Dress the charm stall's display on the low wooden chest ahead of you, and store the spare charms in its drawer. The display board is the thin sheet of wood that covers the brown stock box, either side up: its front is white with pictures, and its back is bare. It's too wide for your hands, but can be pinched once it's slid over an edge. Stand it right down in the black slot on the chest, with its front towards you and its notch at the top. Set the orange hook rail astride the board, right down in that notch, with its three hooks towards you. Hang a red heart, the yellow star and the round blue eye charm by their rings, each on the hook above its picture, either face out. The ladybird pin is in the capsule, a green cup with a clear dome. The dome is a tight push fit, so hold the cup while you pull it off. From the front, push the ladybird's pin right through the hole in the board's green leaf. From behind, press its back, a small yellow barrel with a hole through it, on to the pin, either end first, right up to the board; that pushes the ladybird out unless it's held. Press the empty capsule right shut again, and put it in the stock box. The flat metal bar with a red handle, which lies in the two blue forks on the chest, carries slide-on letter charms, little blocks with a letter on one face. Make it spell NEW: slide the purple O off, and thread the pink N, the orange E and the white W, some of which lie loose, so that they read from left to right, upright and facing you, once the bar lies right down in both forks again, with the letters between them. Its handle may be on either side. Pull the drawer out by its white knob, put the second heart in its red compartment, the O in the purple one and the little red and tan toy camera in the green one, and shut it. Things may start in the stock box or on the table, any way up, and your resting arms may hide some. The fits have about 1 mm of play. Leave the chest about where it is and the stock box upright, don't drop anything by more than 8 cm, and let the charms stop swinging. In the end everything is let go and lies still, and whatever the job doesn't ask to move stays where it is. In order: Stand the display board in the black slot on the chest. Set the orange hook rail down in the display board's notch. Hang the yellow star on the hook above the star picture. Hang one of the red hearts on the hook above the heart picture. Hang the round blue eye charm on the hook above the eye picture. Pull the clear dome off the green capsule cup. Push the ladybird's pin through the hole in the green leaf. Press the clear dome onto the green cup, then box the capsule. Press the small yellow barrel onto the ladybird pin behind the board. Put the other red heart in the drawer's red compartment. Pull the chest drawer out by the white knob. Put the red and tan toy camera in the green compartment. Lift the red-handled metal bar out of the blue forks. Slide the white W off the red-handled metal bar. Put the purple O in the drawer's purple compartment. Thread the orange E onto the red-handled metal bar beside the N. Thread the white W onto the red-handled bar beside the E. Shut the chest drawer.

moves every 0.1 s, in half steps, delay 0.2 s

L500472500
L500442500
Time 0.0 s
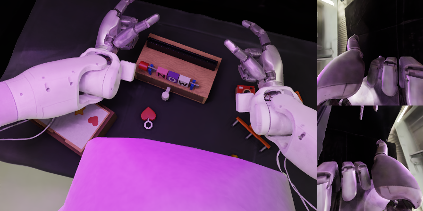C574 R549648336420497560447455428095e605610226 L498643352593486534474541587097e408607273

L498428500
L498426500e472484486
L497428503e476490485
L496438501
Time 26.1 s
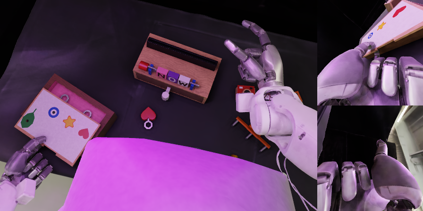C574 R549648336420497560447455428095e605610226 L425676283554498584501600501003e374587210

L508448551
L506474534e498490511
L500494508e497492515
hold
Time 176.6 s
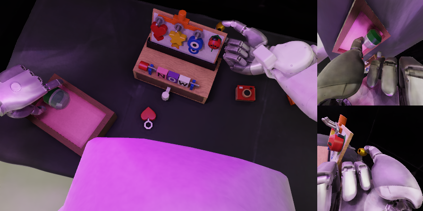C574 R544658351424472558541409510019e586599252 L434665306500596527563479575064e373587221

L539486482498518509500e503492522
L507498496
hold
hold
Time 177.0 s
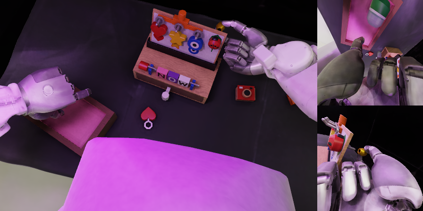C574 R544658351424472558541409510019e586599252 L446660302496596526577486563064e374584228

hold
L501500504e501498504
L506502515502504501500e503496520
L515502529504510501500e508492541
L529502542505514503500e515488562
L541502552505518503500e523488579
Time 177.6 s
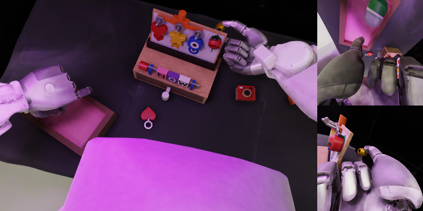C574 R544658351424472558541409510019e586599252 L447660305496596528579485560064e375583233

L559502558509520502500e532488589
L577494564510522500500e545486598
L596492563510526498500e558490601
L613492559511528495500e570494600
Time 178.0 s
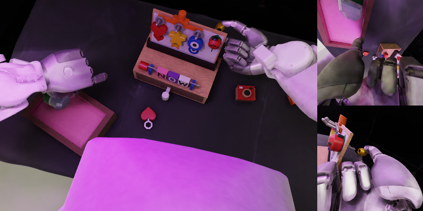C574 R544658351424472558541409510019e586599252 L459660318499594534587483547064e382581251

L630492551511528493500e581498597
L641488538508526492500e587502586
L648486524508526490500e593506576
L646486510507526488500e592508564
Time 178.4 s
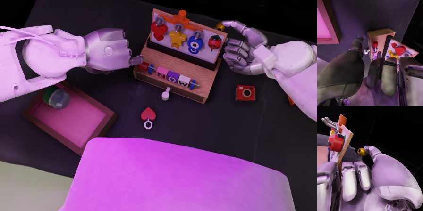C574 R544658351424472558541409510019e586599252 L486658330511591540593476528064e398580270

L640484499505524488500e589508552
L628484492503520489500e582510540
L606486487502516489500e567510529
L579490485502512491500e550506519
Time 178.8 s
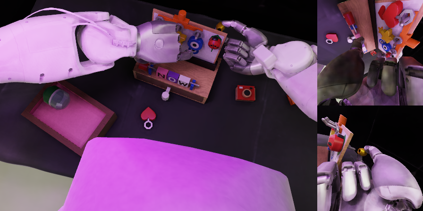C574 R544658351424472558541409510019e586599252 L515655331526587541594467510064e415581282

L547494489501506496500e529504509
L517498496e511502503
hold
hold
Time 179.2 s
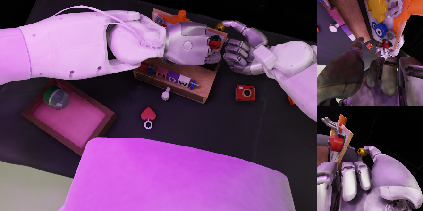C574 R544658351424472558541409510019e586599252 L526653329531586540593464505064e424583285

hold
hold
L500502502500500498475
L501502504500500498475
L501502506500500500493
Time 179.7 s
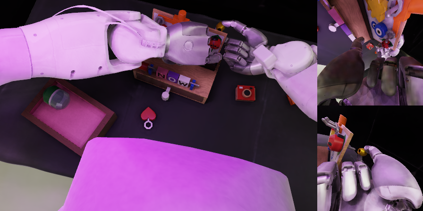C574 R544658351424472558541409510019e586599252 L526653329532586540593463505050e424582286

L503502505e514484505
L503502505e515482504
L504498507
L503500505
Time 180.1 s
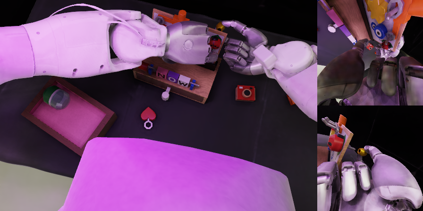C574 R544658351424472558541409510019e586599252 L527654330532586540593463505039e425582286

L503502505
L501502506
L501502506e513488503
L503502505e515486503
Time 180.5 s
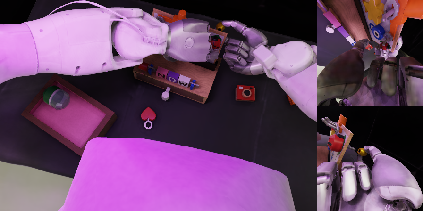C574 R544658351424472558541409510019e586599252 L527654331532586540593463505039e427581286

L506498507
L504500507
L501502506
L501502506
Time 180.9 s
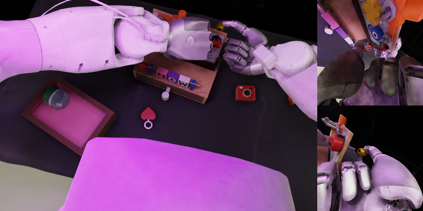C574 R544658351424472558541409510019e586599252 L528654332532586540593463505039e429579287

L503502503
hold
L500500500
hold
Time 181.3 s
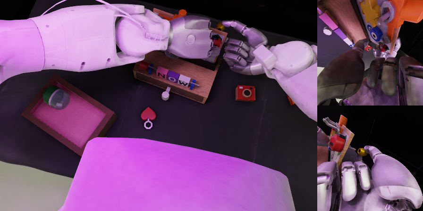C574 R544658351424472558541409510019e586599252 L528655333532586540593463505039e430580287

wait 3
R499500496
R499498494
R499498496
R499500494
R499500494
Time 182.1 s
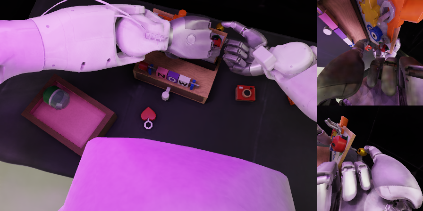C574 R544658350424472558541409510019e587598251 L528655333532586540593463505039e430580287

R501498496498500500490
R499498494
R499500496
R500500498
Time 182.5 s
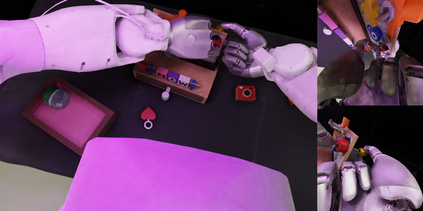C574 R543657349424472558541410511019e588597251 L528655333532586540593463505039e430580287

R499498496
R501498494
R501498494
R499498494
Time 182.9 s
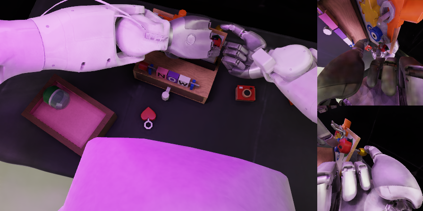C574 R543657348424472558541410511019e589597250 L528655333532586540593463505039e430580287

R499498494
R499500494
R499500496e499488504
R499498496e499486504
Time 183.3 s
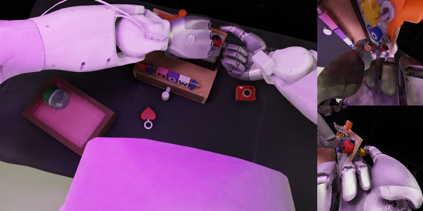C574 R542657346424472558541410511019e591595250 L528655333532586540593463505039e430580287

R497496495
R499498494
R499498494
R499498494
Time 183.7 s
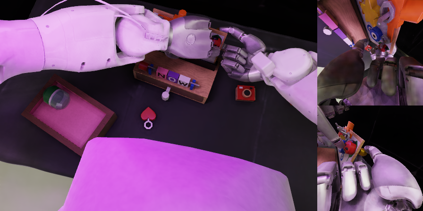C574 R542657345424472558541410511019e591594250 L528655333532586540593463505039e430580287

R499498494
R499498494
R499498496
R499498496
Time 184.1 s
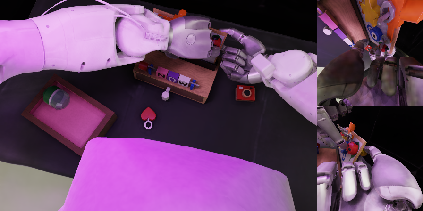C574 R541656344424472558541410511019e592593249 L528655333532586540593463505039e430580287

R499498494
R499498494
R499498494
R499498494
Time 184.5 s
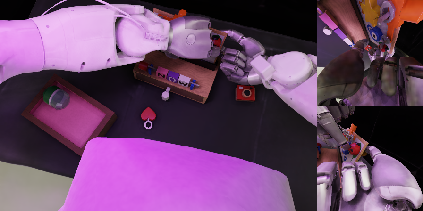C574 R541656343424472558541410511019e593592249 L528655333532586540593463505039e430580287

R499498496
R500500500
hold
hold
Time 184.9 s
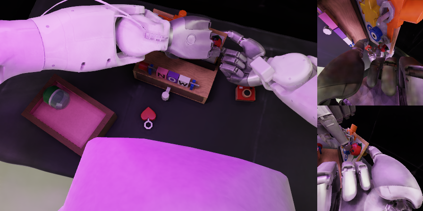C574 R541656342424472559541409510019e593591249 L528655333532586540593463505039e430580287

hold
R500500498500500500514
R500500500500500500514
R500500500500500500512
hold
